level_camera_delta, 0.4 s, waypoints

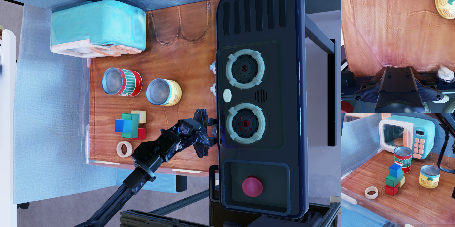R -353 725 -38, 0 100 6, -2 -6 100, 29. Camera 755, -53 85 0, 85 53 0

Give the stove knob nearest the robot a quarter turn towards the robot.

R502498496534501500496
